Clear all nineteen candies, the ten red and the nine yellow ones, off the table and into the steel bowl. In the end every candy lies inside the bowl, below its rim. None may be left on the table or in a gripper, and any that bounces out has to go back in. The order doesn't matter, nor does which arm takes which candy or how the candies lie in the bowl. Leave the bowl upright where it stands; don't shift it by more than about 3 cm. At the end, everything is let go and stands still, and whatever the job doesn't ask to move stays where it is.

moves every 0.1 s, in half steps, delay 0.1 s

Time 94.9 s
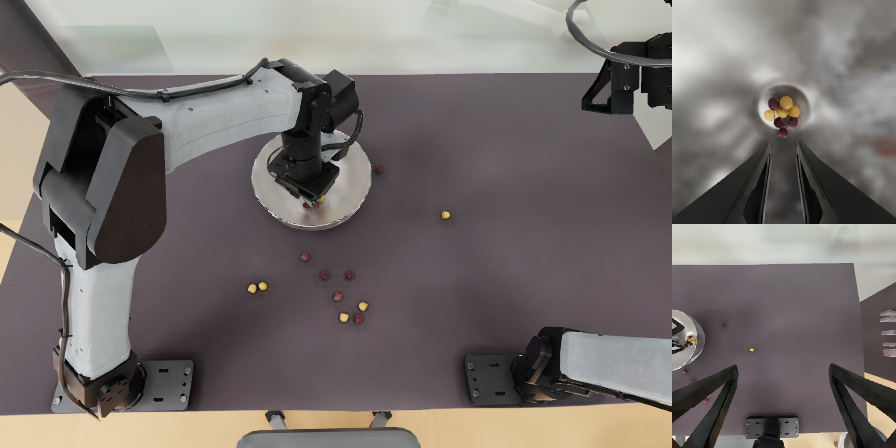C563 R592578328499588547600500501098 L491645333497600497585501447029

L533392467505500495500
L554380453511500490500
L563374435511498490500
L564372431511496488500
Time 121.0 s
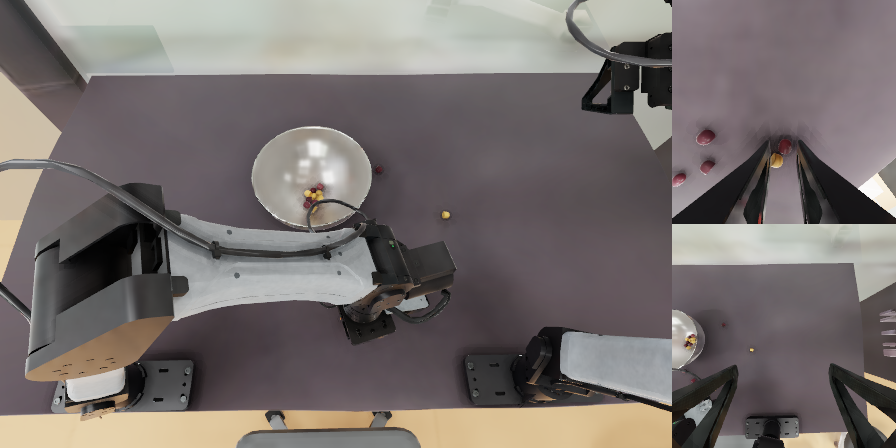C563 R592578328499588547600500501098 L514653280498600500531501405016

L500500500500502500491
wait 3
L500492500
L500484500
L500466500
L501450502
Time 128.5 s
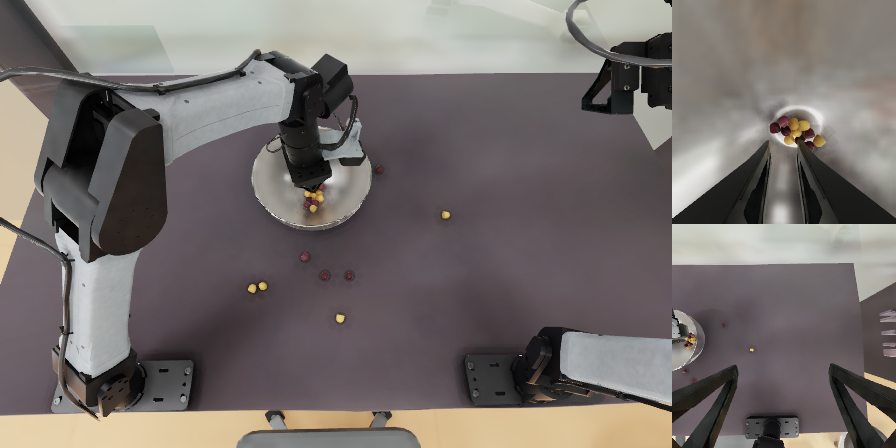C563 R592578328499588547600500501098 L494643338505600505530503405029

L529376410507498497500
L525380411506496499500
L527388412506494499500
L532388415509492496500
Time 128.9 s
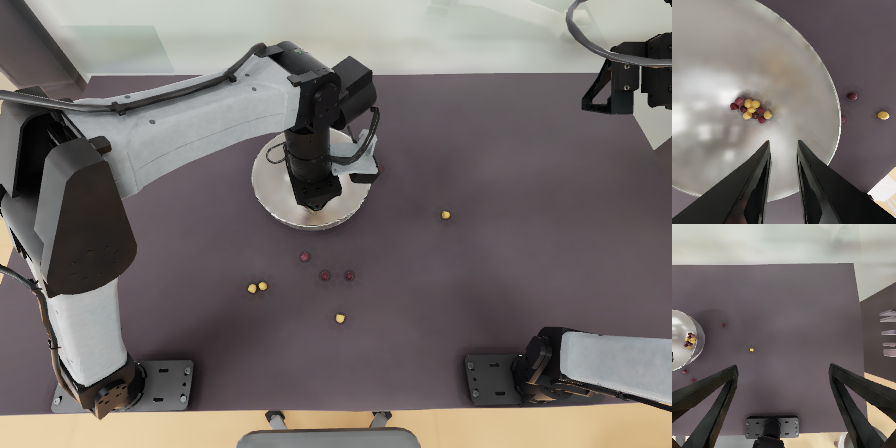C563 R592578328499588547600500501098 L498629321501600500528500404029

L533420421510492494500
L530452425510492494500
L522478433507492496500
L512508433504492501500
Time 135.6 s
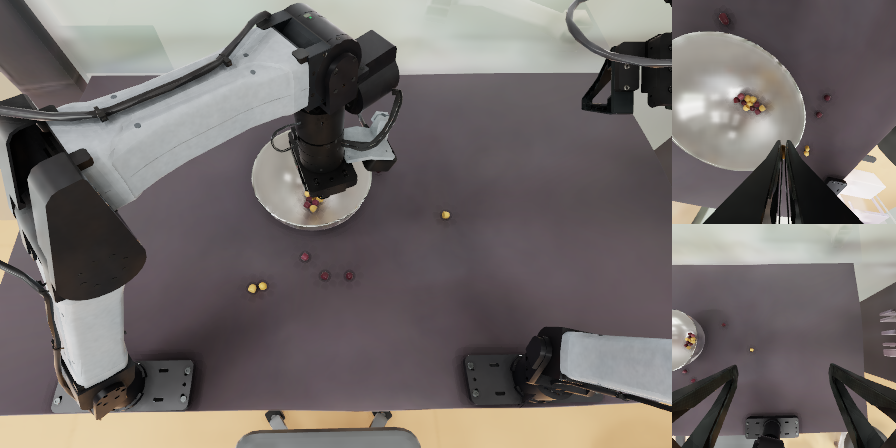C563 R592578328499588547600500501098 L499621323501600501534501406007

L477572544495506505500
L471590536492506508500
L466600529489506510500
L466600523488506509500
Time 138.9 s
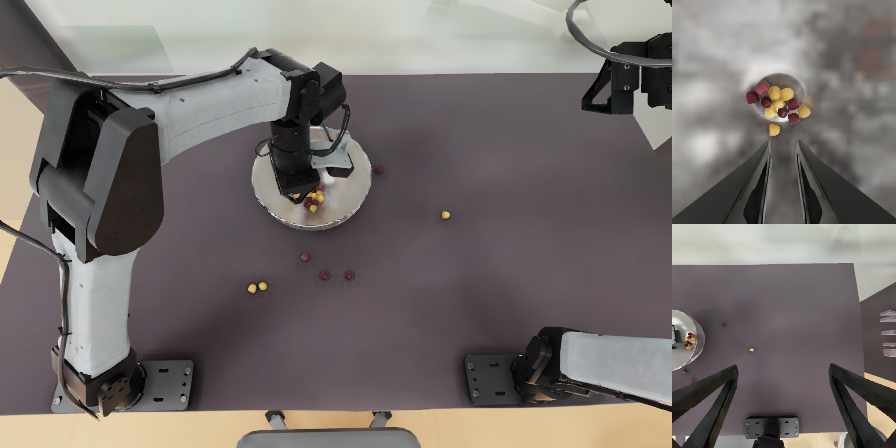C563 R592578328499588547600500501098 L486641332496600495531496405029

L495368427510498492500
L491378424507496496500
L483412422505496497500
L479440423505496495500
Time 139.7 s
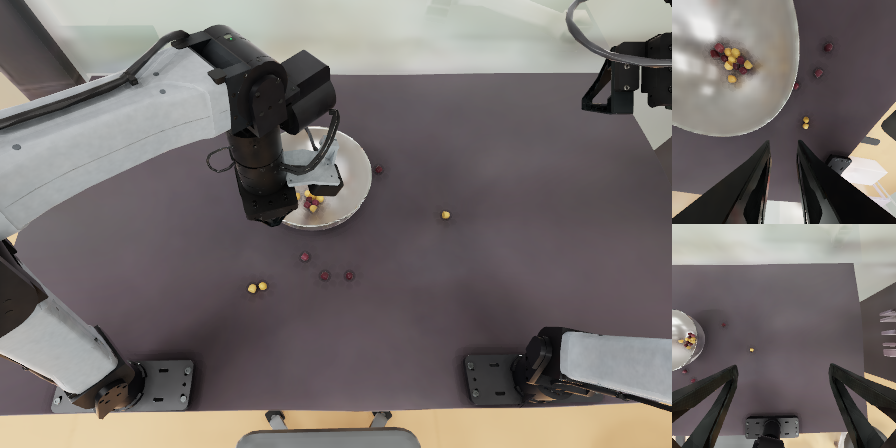C563 R592578328499588547600500501098 L480623310497600498530499405029

L469546448
L471546450
L472544452
L472548454
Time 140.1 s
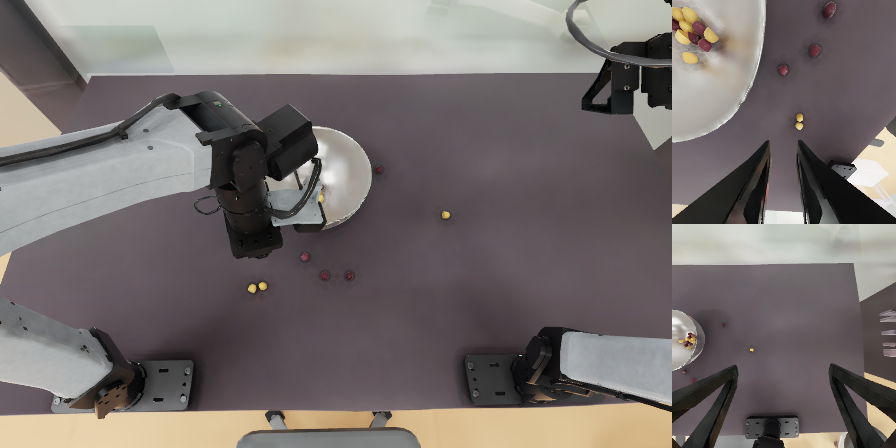C563 R592578328499588547600500501098 L474634301497600498530499405029

L472548454
L473544457
L483526469
L492522484
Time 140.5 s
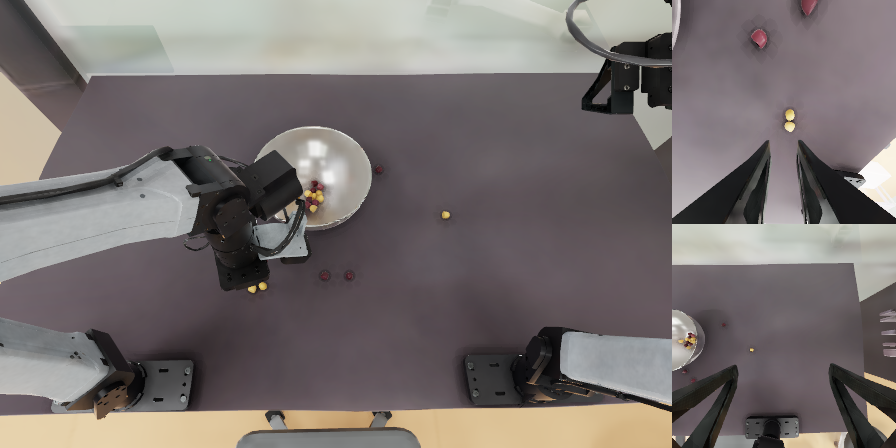C563 R592578328499588547600500501098 L469643294496600497530498405029

L499524494503498495500
L499524494
L500520492
L499518494
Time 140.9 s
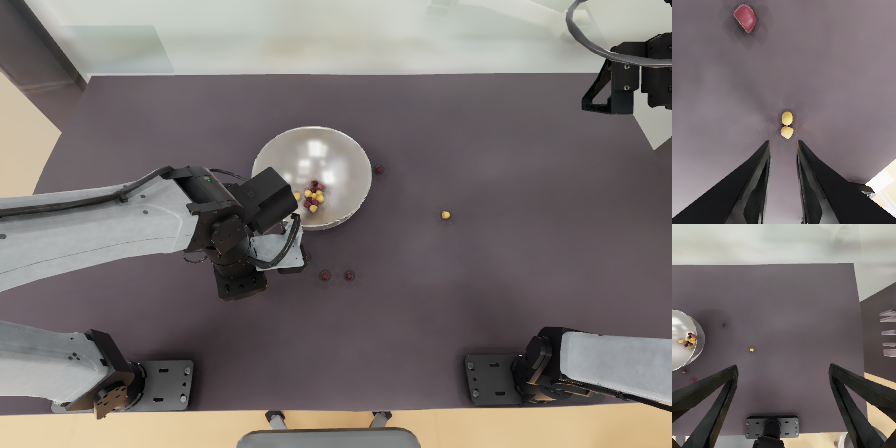C563 R592578328499588547600500501098 L469648294498600499530499405029

L499516494
L499516494
L499516494
L499516494
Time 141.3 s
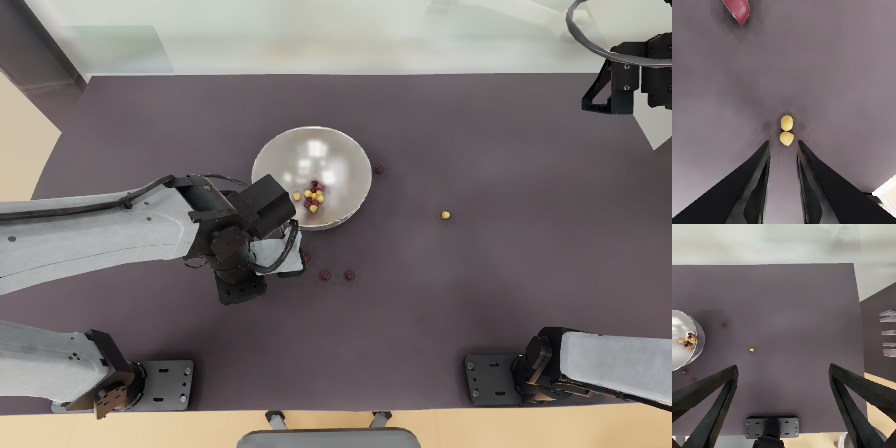C563 R592578328499588547600500501098 L468651293499600499531500405029

L499514494
L501508494
L501504496
L503500497
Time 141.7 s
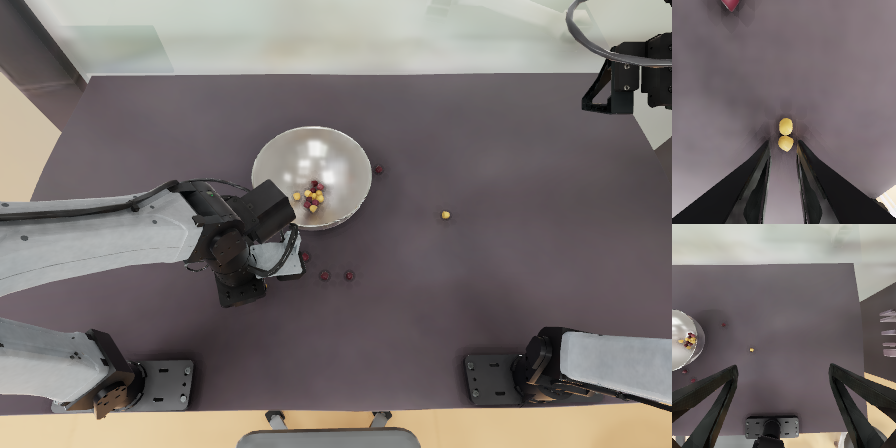C563 R592578328499588547600500501098 L468653293499600499531500405029

L503500497
L503500497
L503500497
hold
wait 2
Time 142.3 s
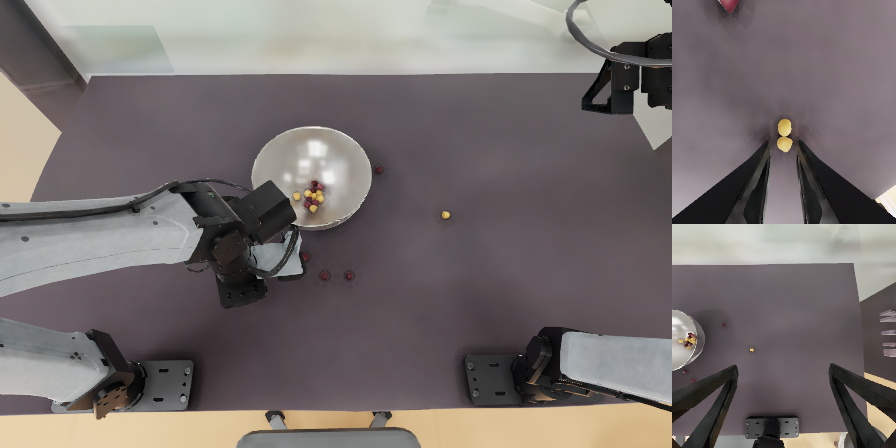C563 R592578328499588547600500501098 L468653293499600499531500405029

hold
L500500498500500500478
L500500500500500500478
L500500500500500500492
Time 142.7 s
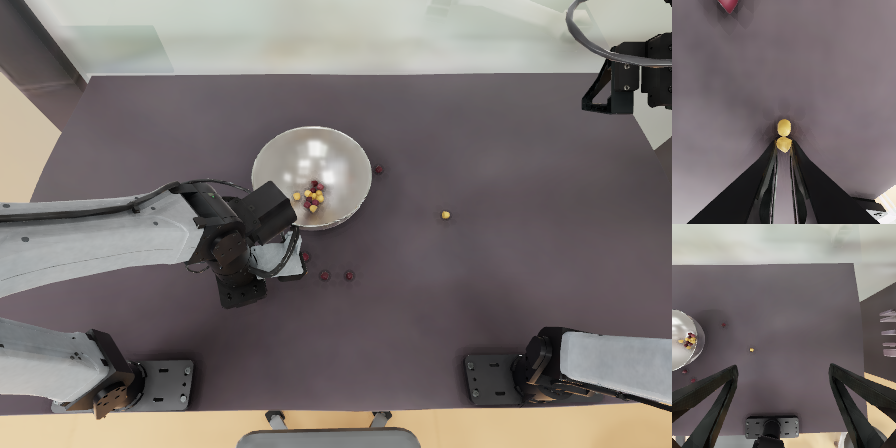C563 R592578328499588547600500501098 L468653293499600499531500405007

hold
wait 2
L500492500
L500484500
L500466502
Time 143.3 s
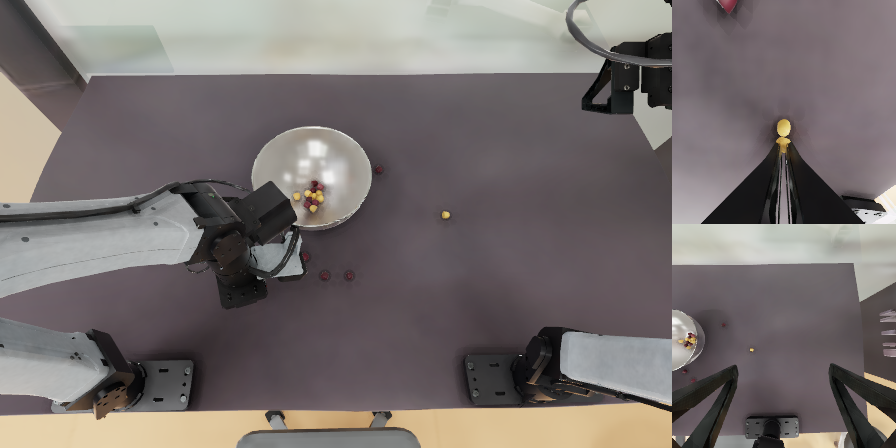C563 R592578328499588547600500501098 L468653292498600499531499405007

L503450505
L515424522506500493500
L526406537511500488500
L532400547512500484500
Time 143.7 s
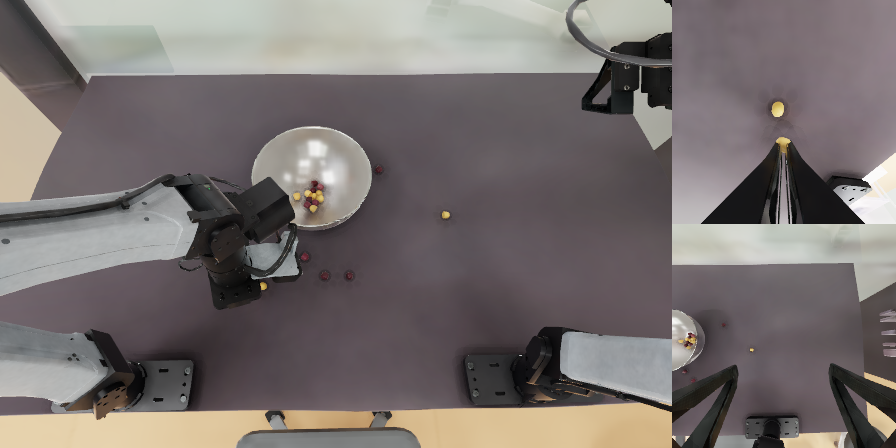C563 R592578328499588547600500501098 L467645291495600496531498405007

L531400550510500484500
L529400552510502484500
L531402550510504484500
L522430536508504485500
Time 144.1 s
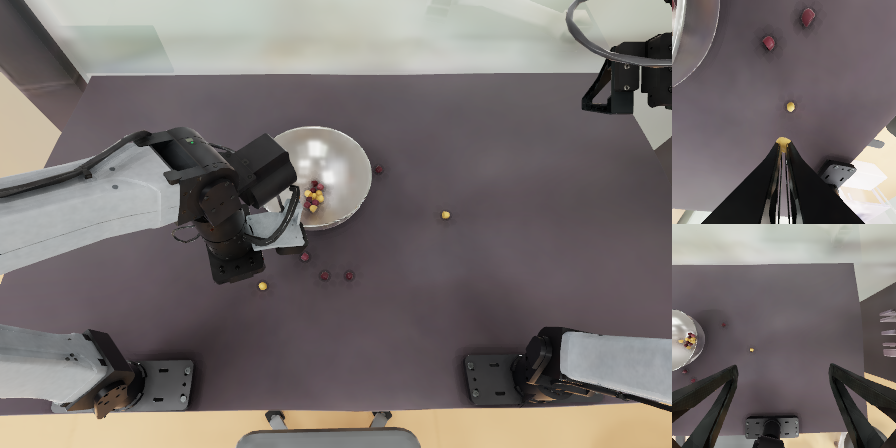C563 R592578328499588547600500501098 L471631298500600499532499405007

L515460522505504489500
L506480510501502494500
L506482510
L506482510
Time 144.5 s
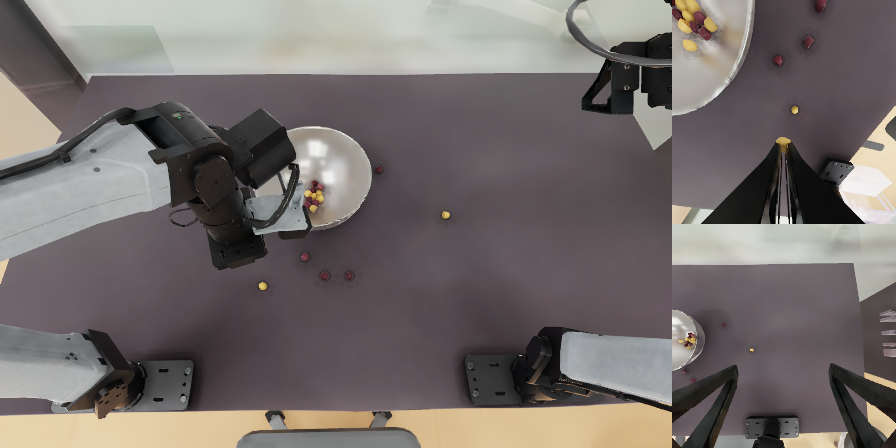C563 R592578328499588547600500501098 L472629300502600501532500405007

L506482510
L504484507
L503490505
L501494502
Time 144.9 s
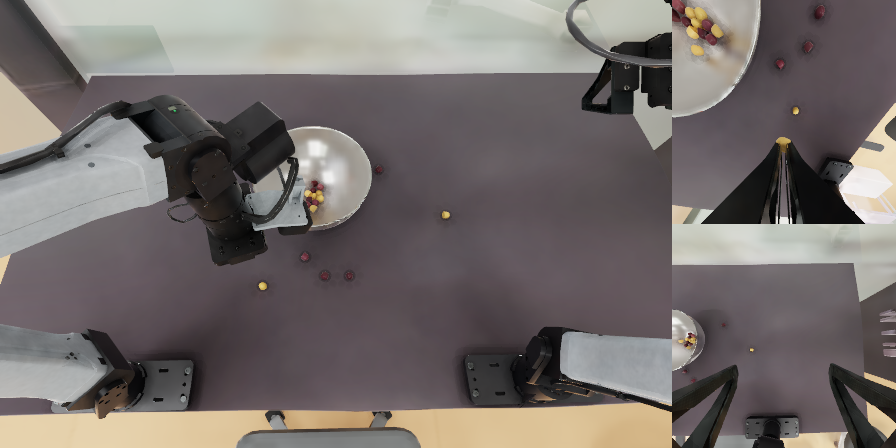C563 R592578328499588547600500501098 L473627301504600501531500405007

L501496502
hold
hold
hold
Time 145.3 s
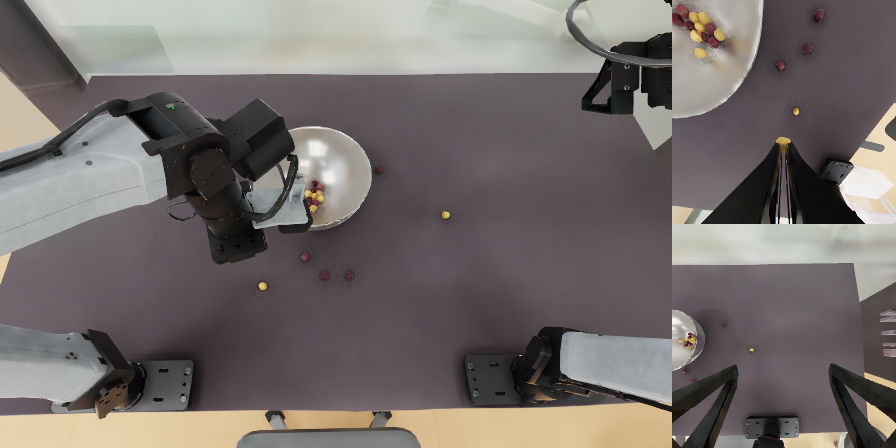C563 R592578328499588547600500501098 L473626301504600501531500405007

hold
L512492526
L525484551501500496500
L532486563
L532490563501502496500
L536490566499504496500
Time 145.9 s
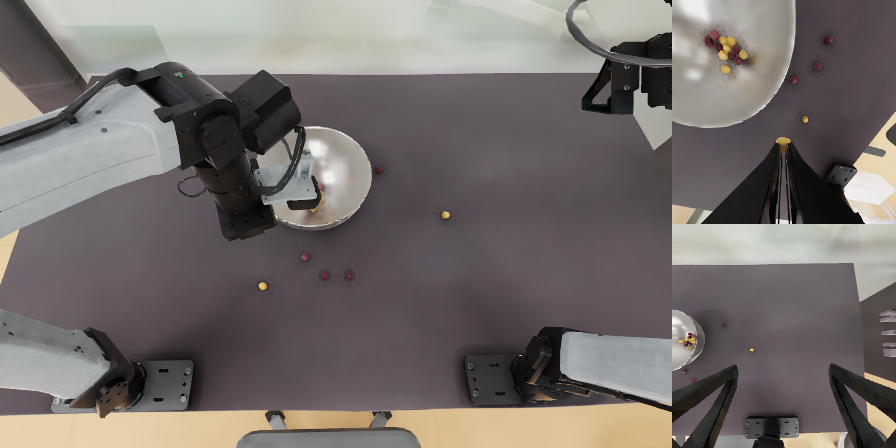C563 R592578328499588547600500501098 L478623310507600503532501405007

L533490561
L537504560499504496500
L543514561499502494500
L539520554
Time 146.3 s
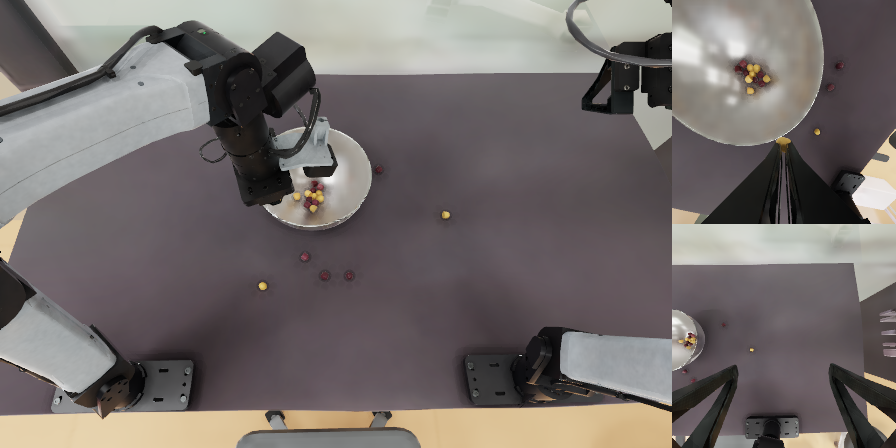C563 R592578328499588547600500501098 L484621321510599503532500405007

L542538549499502494500
L547552544501502494500
L543556537501502494500
L542562532499502496500
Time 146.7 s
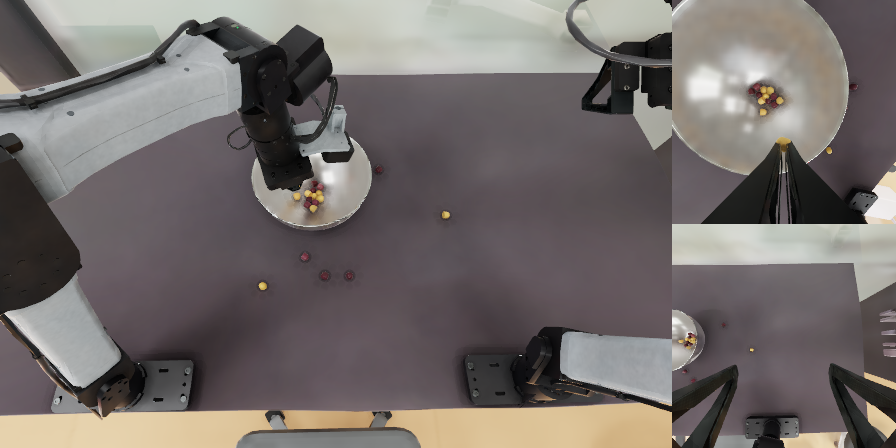C563 R592578328499588547600500501098 L490628330513599504531500405007

L542562530499502494500
L541562526
L528544513
L526536510
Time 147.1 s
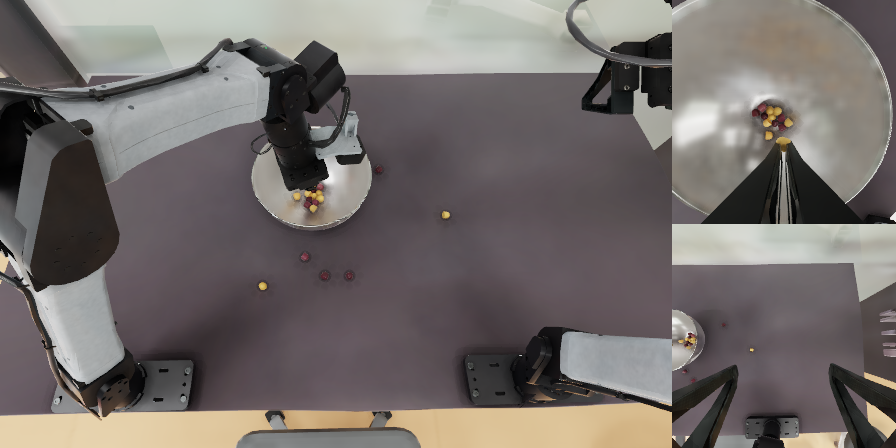C563 R592578328499588547600500501098 L495636334515599504531499405007

L527532515501500496500
L527536517
L522536509
L521532507
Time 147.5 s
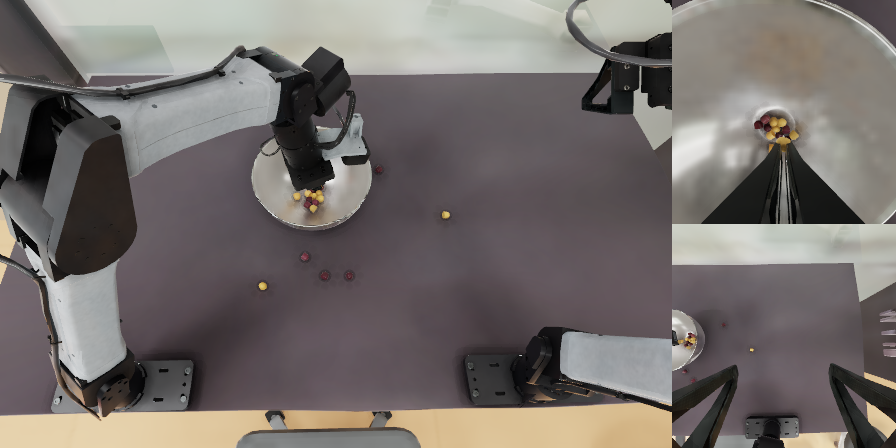C563 R592578328499588547600500501098 L497640337516599505531500405007

L521526507
L521524505
L521526505
L521528505
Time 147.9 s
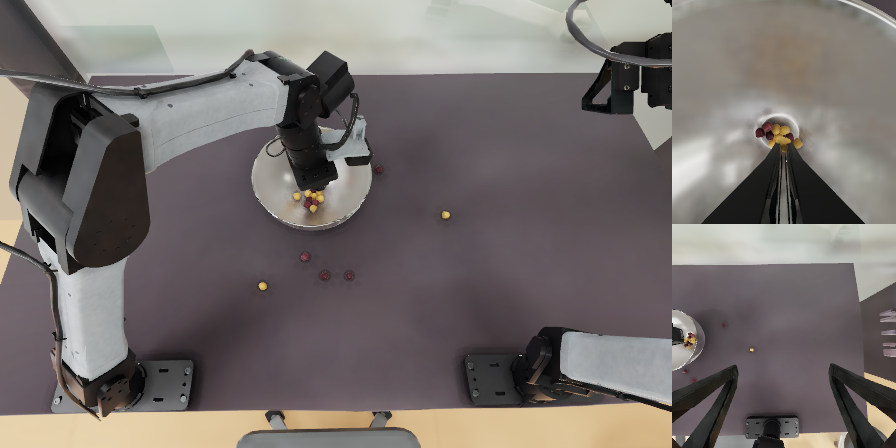C563 R592578328499588547600500501098 L499642339517598505531500405007

L518524500
L517520498
L515514495
L515514495
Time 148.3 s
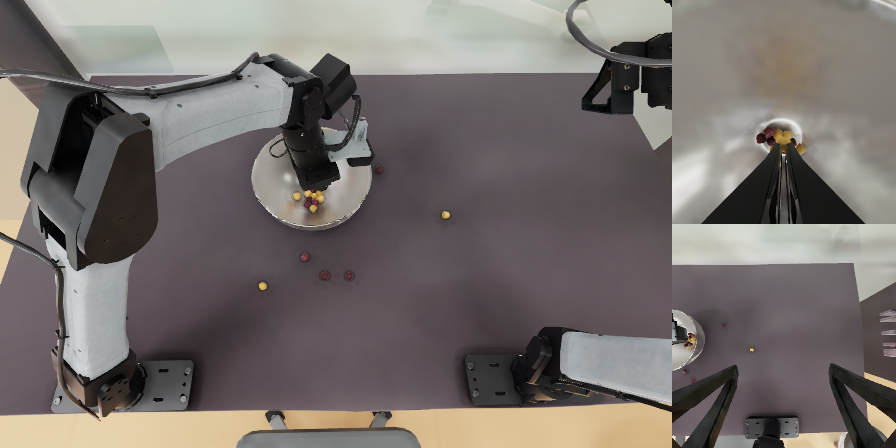C563 R592578328499588547600500501098 L499643339516599505531500405007

L514514495
L514514495
L512512494
L507508496
L502504499
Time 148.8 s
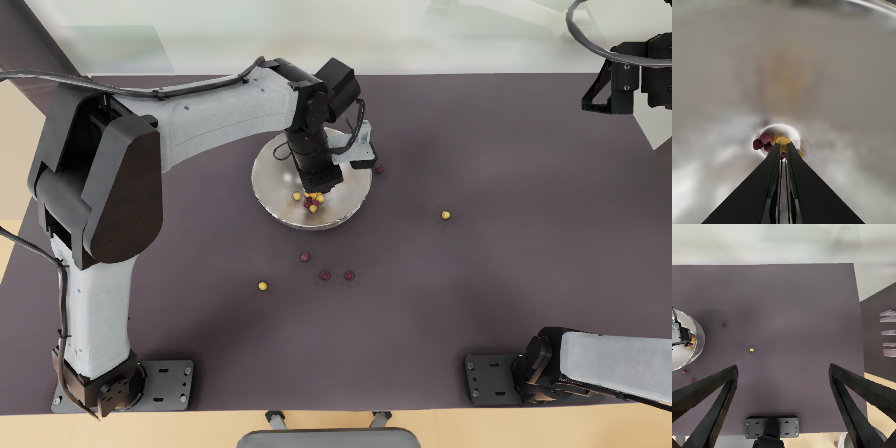C563 R592578328499588547600500501098 L501645339516599504531499405007

hold
hold
hold
L500498500500500500522
